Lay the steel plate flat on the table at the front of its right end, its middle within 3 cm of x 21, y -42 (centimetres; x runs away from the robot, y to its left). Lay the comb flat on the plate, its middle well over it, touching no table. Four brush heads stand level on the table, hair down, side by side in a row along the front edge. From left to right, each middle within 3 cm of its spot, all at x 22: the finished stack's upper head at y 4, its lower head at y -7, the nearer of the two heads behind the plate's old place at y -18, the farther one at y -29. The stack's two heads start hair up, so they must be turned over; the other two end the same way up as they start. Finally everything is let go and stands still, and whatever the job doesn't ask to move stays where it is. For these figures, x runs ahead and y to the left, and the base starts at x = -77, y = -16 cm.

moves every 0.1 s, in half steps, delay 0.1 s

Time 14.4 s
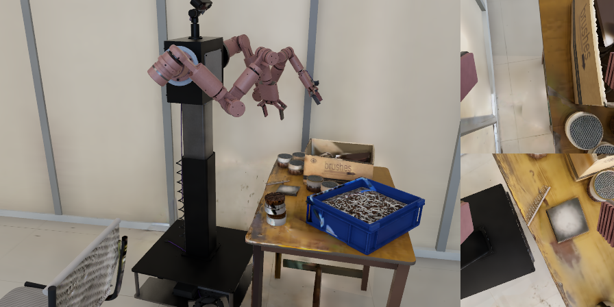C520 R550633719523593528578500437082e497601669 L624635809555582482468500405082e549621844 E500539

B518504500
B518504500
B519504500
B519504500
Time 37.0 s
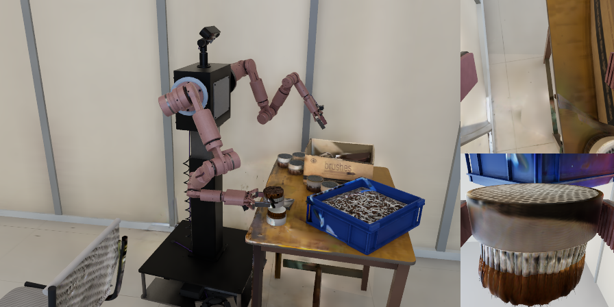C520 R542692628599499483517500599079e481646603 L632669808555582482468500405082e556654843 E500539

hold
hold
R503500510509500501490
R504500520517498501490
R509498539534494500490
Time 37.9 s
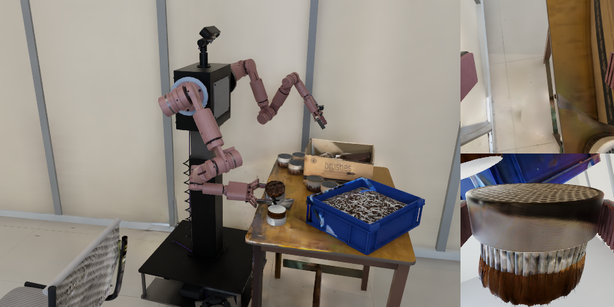C520 R545691642599505491511458590079e483646605 L632669808555582482468500405082e556654843 E500539

R519496578567490499490
R517496579566488497490
R517496579565488498490e490514516
R517496579565490500490e489516518
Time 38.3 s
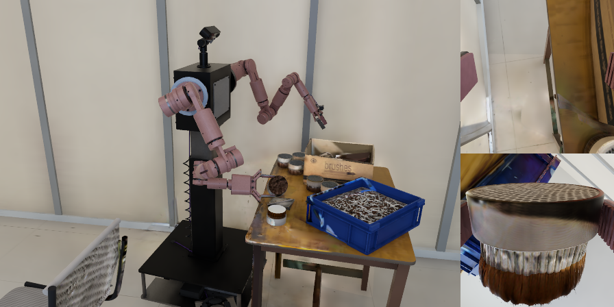C520 R549689660600506503503417556079e483648608 L632669808555582482468500405082e556654843 E500539

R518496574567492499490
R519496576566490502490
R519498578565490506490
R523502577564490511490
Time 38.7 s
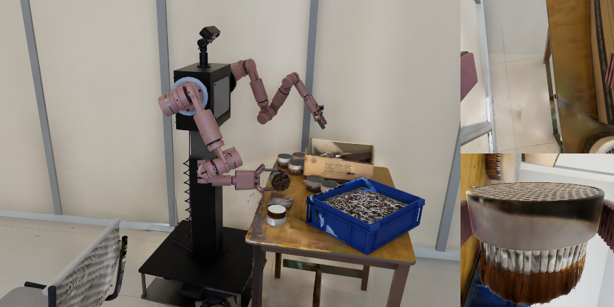C520 R553689677599503513502400507078e483651614 L632669808555582482468500405082e556654843 E500539

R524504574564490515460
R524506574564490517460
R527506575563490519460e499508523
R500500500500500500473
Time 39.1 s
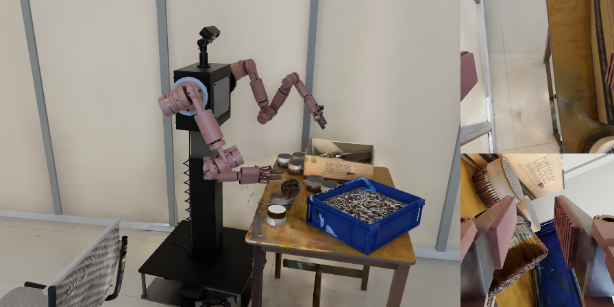C520 R559690694597506523516410458018e484652619 L632669808555582482468500405082e556654843 E500539

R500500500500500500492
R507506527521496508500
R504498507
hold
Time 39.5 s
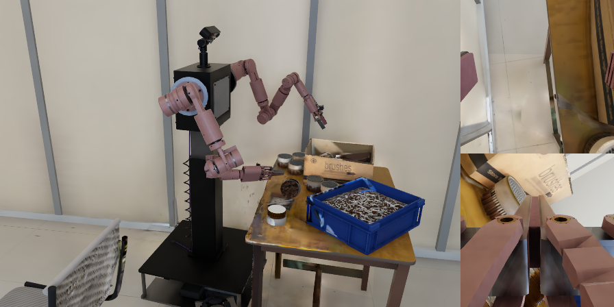C520 R560690697597507525518414452000e484652620 L632669808555582482468500405082e556654843 E500539

hold
R502500499499500509540
R504500499495500516540
R509494495490502533540
R513492494484502547540
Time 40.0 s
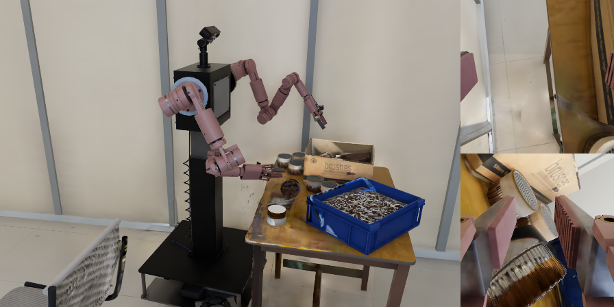C520 R560691697595518524527415456035e487649618 L632669808555582482468500405082e556654843 E500539

R513490494485502556539
R516486492481502557526
R517480494481502559511
R516484492482504561500
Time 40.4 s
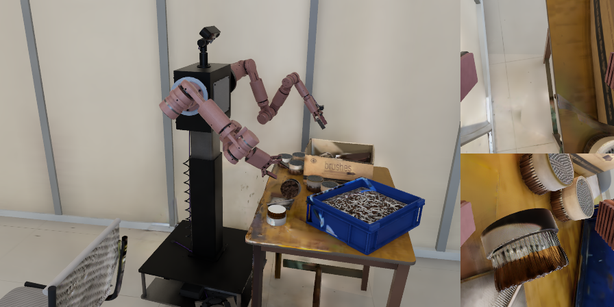C520 R561690695578560516562429467081e503635618 L632669808555582482468500405082e556654843 E500539

R519482494481504559500e558434542
R522482495481504559500e547444560
R516484497484504554500
R512486498485504549500
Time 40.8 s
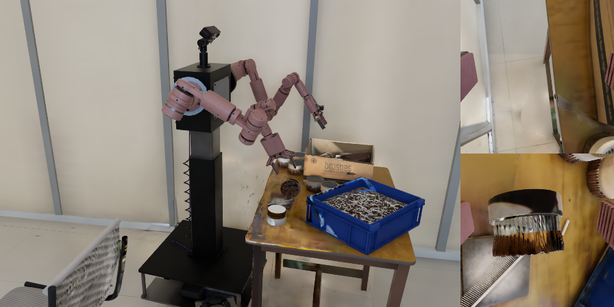C520 R565688692543590502588459475081e515620627 L632669808555582482468500405082e556654843 E500539

R511490496488504535500
R505492503494502521500
R501496504497500509500
hold
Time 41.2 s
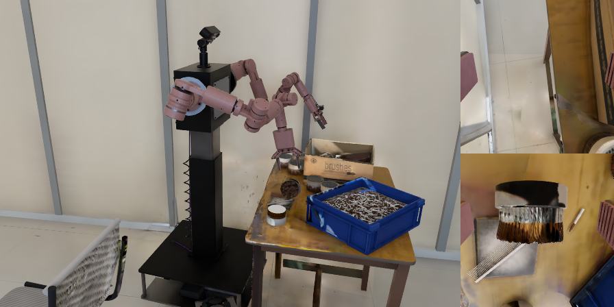C520 R566686691520598494595479476081e520613639 L632669808555582482468500405082e556654843 E500539

hold
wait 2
R499514498491500497500
R500526500482502495500
R499542503468504492500
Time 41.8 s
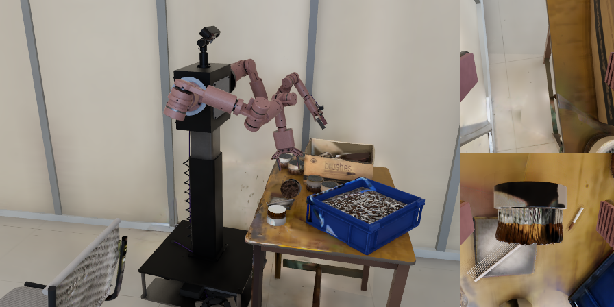C520 R567688691521597489594477476081e520612644 L632669808555582482468500405082e556654843 E500539

R498558501455504490500
R497552503467502494500
R498538501482502495500
R502532493491502499500
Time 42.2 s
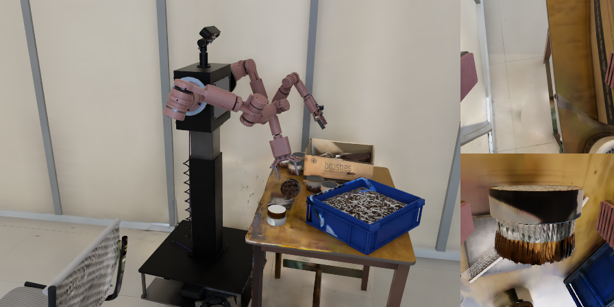C520 R567698691526590464592465480081e516614663 L632669808555582482468500405082e556654843 E500539

R506526492
R506522492
R505522490
R504518492
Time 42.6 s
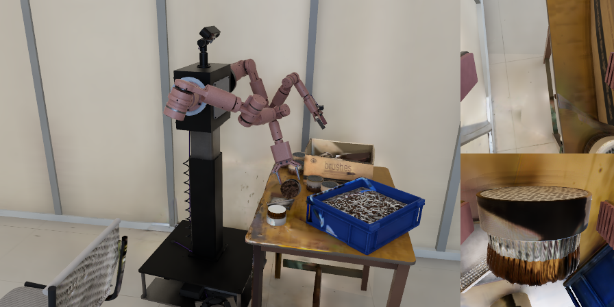C520 R568703689526589462591465481081e515615666 L632669808555582482468500405082e556654843 E500539

R503512495
R501504497500498500460
R499500498500498500460
R500502500500500500460
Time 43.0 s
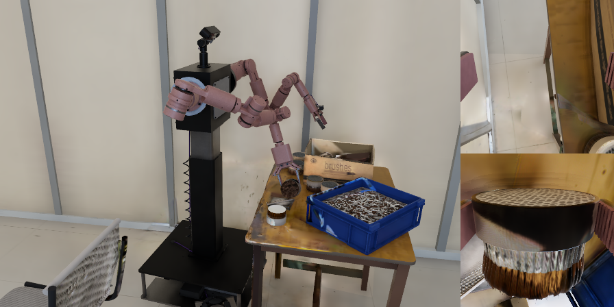C520 R569705688527589463592464481076e514616666 L632669808555582482468500405082e556654843 E500539

R500502500500500500460
R498500501500500500460
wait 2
R500494500
R500488500
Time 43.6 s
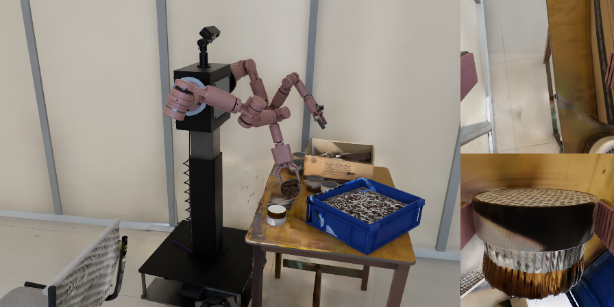C520 R569705688527589462592464481076e514616665 L632669808555582482468500405082e556654843 E500539

R498470501
R497454503
R499460503
R498470501
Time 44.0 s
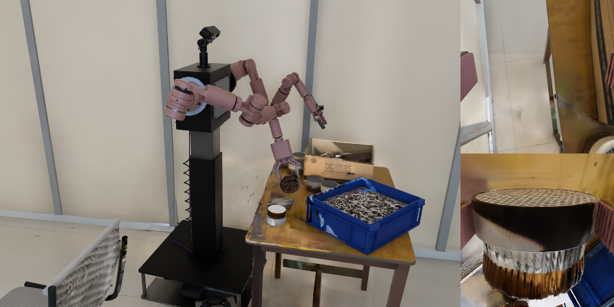C520 R568699688527589462592465482076e516614664 L632669808555582482468500405082e556654843 E500539

R500486500
hold
hold
hold
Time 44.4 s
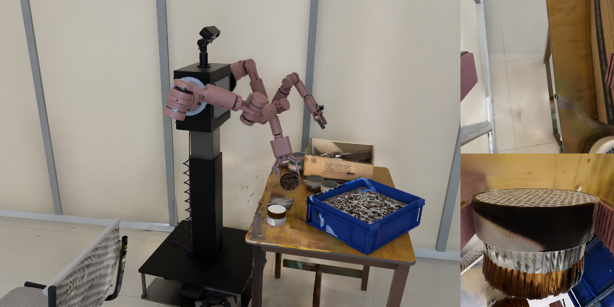C520 R568696688527589462592465482076e517613662 L632669808555582482468500405082e556654843 E500539

R498496507507502496490
R498494513514502491490
R497488522528504482490
R496482533540508474490
R495480537546508472490
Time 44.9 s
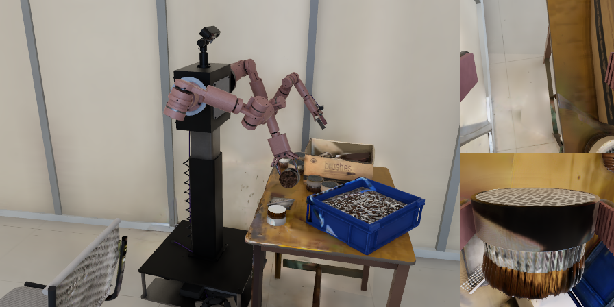C520 R567693694536591477587459472076e518616652 L632669808555582482468500405082e556654843 E500539

R494476540551510469490
R492476540553510468490
R491476543553508468490
R494484540550510467490e449570439
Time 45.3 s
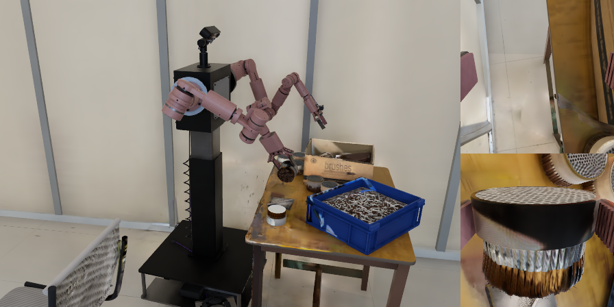C520 R566687704556582509573456448076e514625633 L632669808555582482468500405082e556654843 E500539

R497490541551510469490e433582450
R497502543551510471490
R503514543551510469490
R505520542551510469490
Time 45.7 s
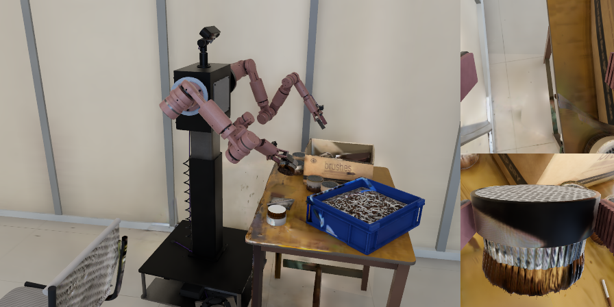C520 R567684713574560530559463428076e502639623 L632669808555582482468500405082e556654843 E500539

R503522543551510469490
R503526543551510469490
R508522531543510476490
R500520525527504485490e408540568
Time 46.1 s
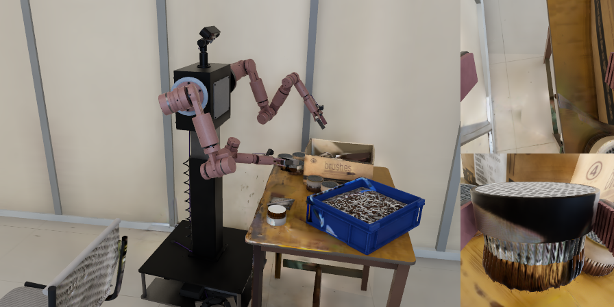C520 R570687723589520541544484412075e475659628 L632669808555582482468500405082e556654843 E500539

R496536520520504489490e440522568
R500526513516504493490
R498528520516502491490
R501518515514502491490
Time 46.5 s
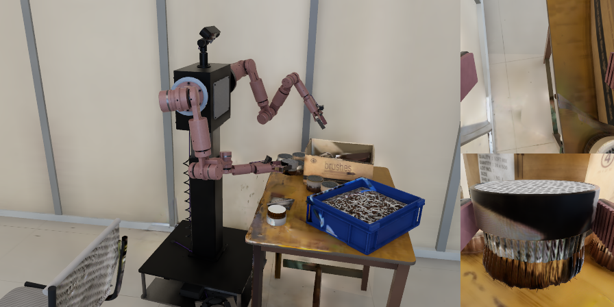C520 R570693727591505540541496409075e464663640 L632669808555582482468500405082e556654843 E500539

R497530511504500494490
R501544508505500496490
R501540508
R501528504
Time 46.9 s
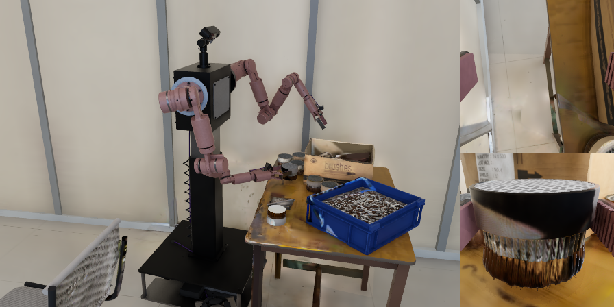C520 R571700728592499540540500408075e469662650 L632669808555582482468500405082e556654843 E500539

R501518502
R499508503
hold
hold
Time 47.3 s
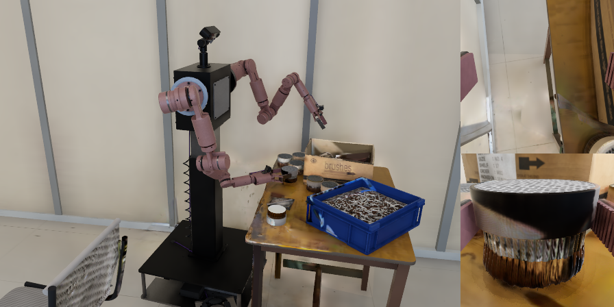C520 R571703729592499540540499408075e470661654 L632669808555582482468500405082e556654843 E500539

R500500500500500500514
R500500500500500500508
R500500500500500500507
hold
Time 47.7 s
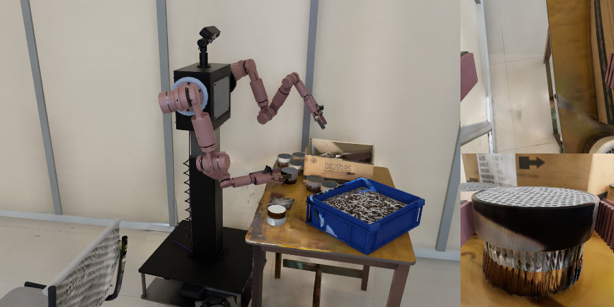C520 R571703729592499540540499408079e470661654 L632669808555582482468500405082e556654843 E500539

hold
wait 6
R492500496
R485498492
R459494478
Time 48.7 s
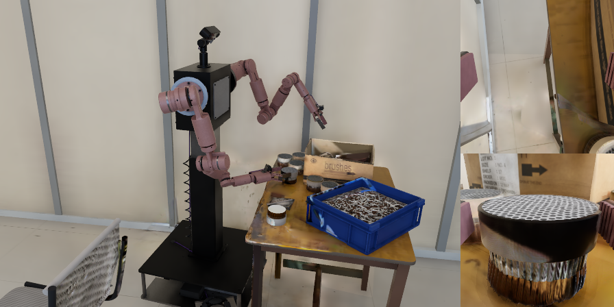C520 R570701729592498540540500408081e469661652 L632669808555582482468500405082e556654843 E500539

R438490464498502501500
R430494434499508503500
R430492413501512504500
R438502394499516504500
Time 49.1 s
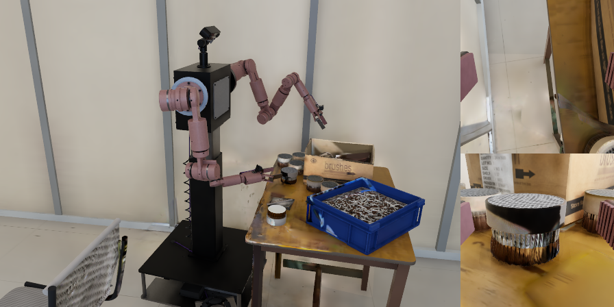C520 R559699721593498538538499407081e460664641 L632669808555582482468500405082e556654843 E500539

R449508382499518504500
R450510379499520504500
R450510379497520505500
R452512379499520504500
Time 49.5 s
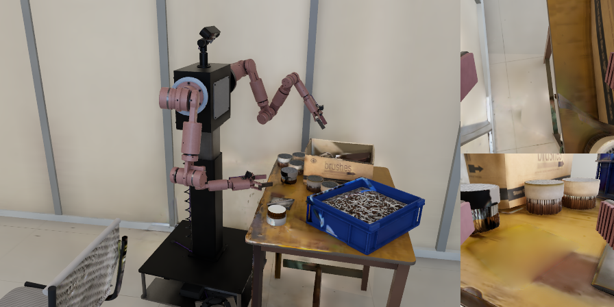C520 R545700694597502523523500403081e445663624 L632669808555582482468500405082e556654843 E500539

R455512376499520503500e468480445
R458516377499520503500e472480452
R460518376499522503500
R460518378499522503500
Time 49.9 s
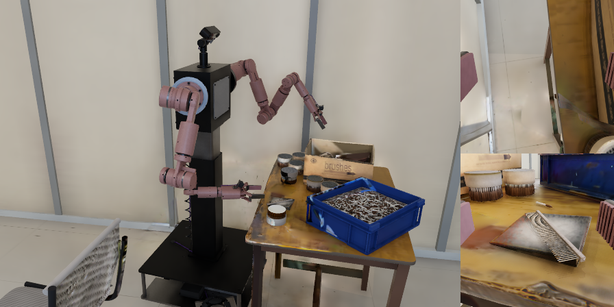C520 R536702666600504507507500400081e437659613 L632669808555582482468500405082e556654843 E500539

R460518376499522503500
R463516386499520503500
R466516395501518502500
R478512427500512500500
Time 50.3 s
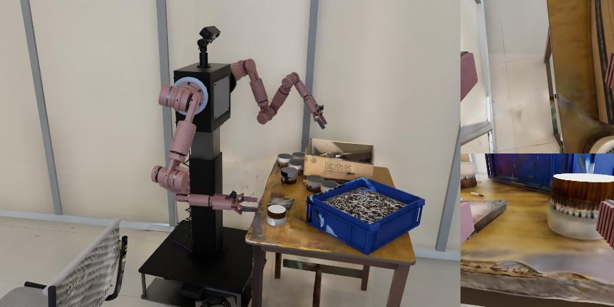C520 R528706640599505491491500400081e432655607 L632669808555582482468500405082e556654843 E500539

R486506456498508501500
R494504481
R499502496
hold
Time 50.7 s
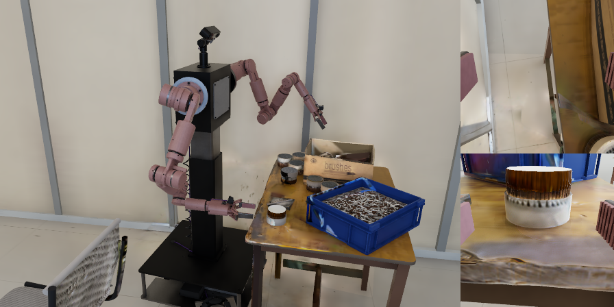C520 R526707632599506485485499401081e430653605 L632669808555582482468500405082e556654843 E500539

hold
R512504498
R525506494
R549508488
R567512487
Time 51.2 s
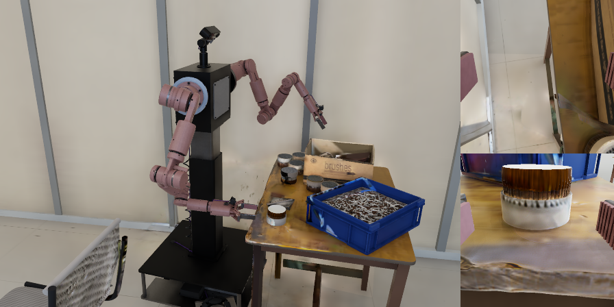C520 R528708631599506485485499401081e431654605 L632669808555582482468500405082e556654843 E500539

R563508488
R556506490
R541504491
R530500495
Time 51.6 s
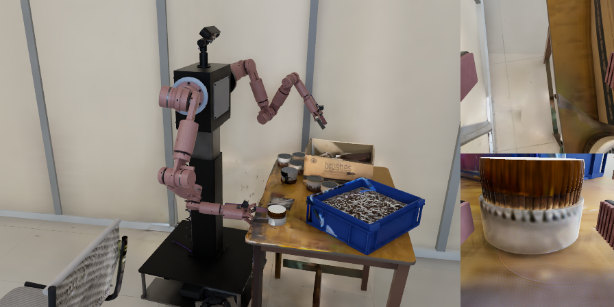C520 R542710628599506485485499401081e439655605 L632669808555582482468500405082e556654843 E500539

R520500498
R512500498
R506500498500500500460
R502500499500500500460
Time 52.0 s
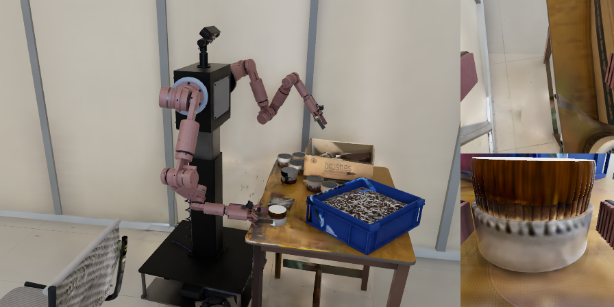C520 R546710627599506485485499401079e441656606 L632669808555582482468500405082e556654843 E500539

R500500500500500500460
R500500500500500500460
R500502500500500500460
hold
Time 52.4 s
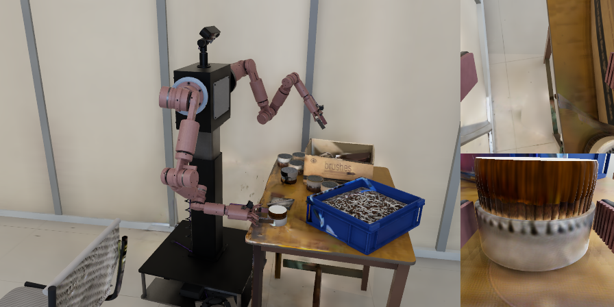C520 R546710627599506485485499401078e441656605 L632669808555582482468500405082e556654843 E500539

hold
R500492500
R500486500
R494468500
R490450501
R492458501
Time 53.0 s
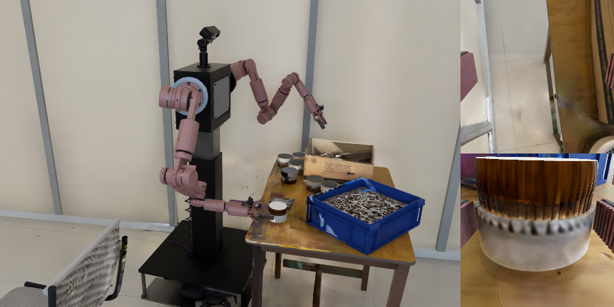C520 R546706628599506485485500401078e441654603 L632669808555582482468500405082e556654843 E500539

R492468501
R496484499
hold
hold
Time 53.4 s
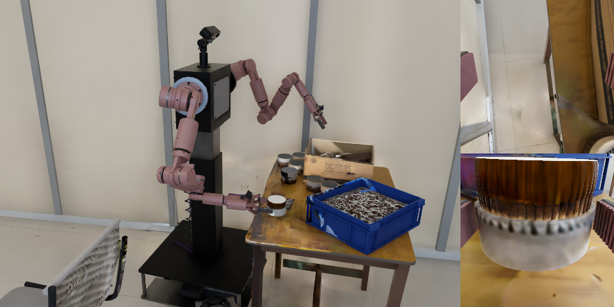C520 R545699628599505485485500401078e439651599 L632669808555582482468500405082e556654843 E500539

hold
R501498508492498501490
R503496516484496501490
R506492532465494503490
R507488546449492506490
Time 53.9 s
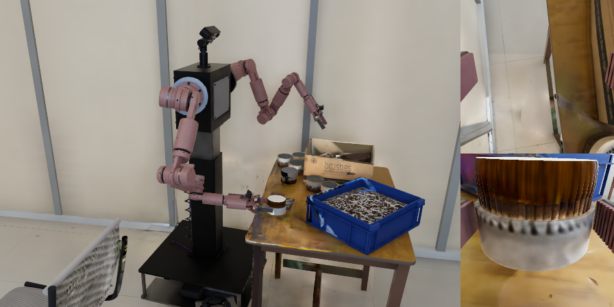C520 R545699628599505486486493401078e439651599 L632669808555582482468500405082e556654843 E500539

R508486556441490507490
R511484560433488507490
R512482561432488505490
R510484562434490505490
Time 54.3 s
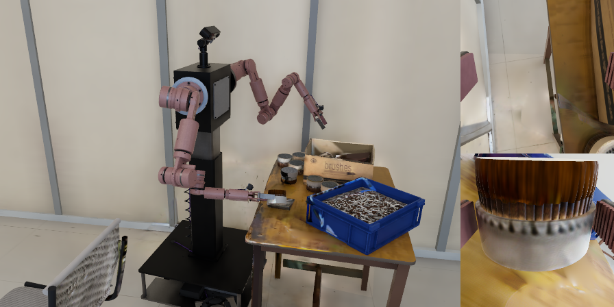C520 R546696640599505491495447415078e440653601 L632669808555582482468500405082e556654843 E500539

R512484561435490507490
R512484561435488507490
R512482561435488507490
R510484562435490507490
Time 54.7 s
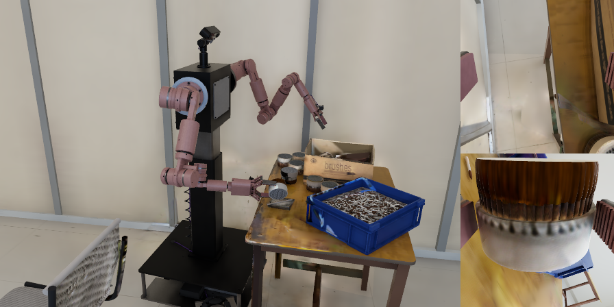C520 R549692656600507498506408461078e441656606 L632669808555582482468500405082e556654843 E500539

R512486561436488504490e501516529
R513490561434488503490
R515498558434488498490
R515502560436486496490
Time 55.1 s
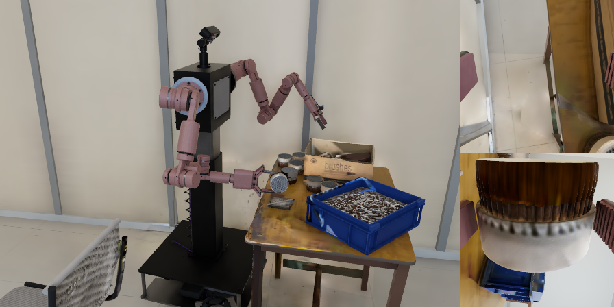C520 R552689669599510503509401514078e443659611 L632669808555582482468500405082e556654843 E500539

R515502560433486494490
R515504560433486495490
R518506561434486496490
R518504561434486496490
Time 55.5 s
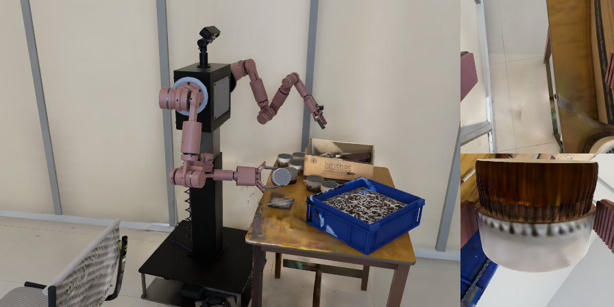C520 R555690682599509509501422563078e448661618 L632669808555582482468500405082e556654843 E500539

R517502560435484494490
R517504560435484494490
R517506558436486496490
R517506558437486495490
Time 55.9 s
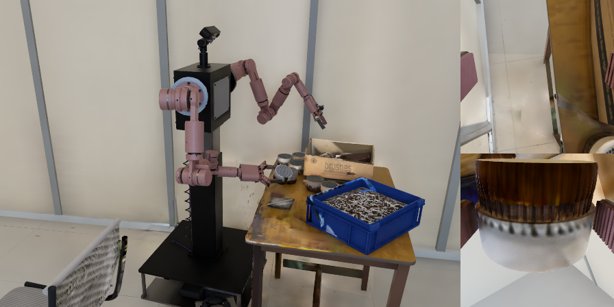C520 R559691696598512515490465593077e453663625 L632669808555582482468500405082e556654843 E500539

R513520546451490497490
R509534535465492497490
R504546518480496498490
R502550506494500500490
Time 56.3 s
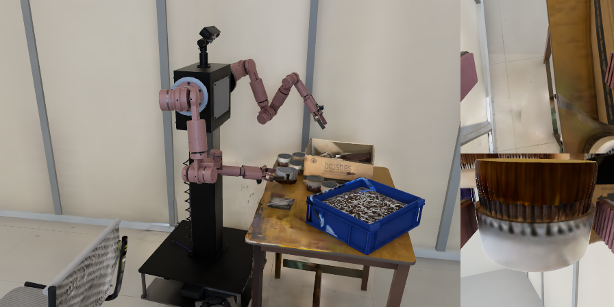C520 R561697704597515518482498598077e458664631 L632669808555582482468500405082e556654843 E500539

R501540504
R501530502
R500518500
R500510500
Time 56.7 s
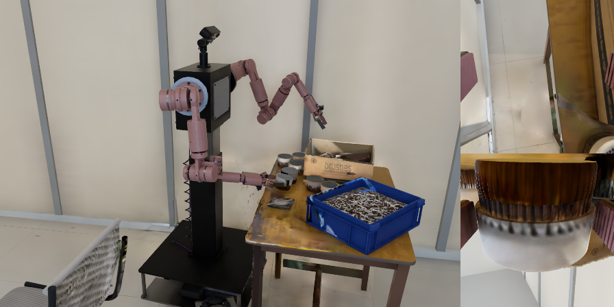C520 R561705705597516517482501598077e458664635 L632669808555582482468500405082e556654843 E500539

hold
hold
R500500500500498500514
R500500500500500500506
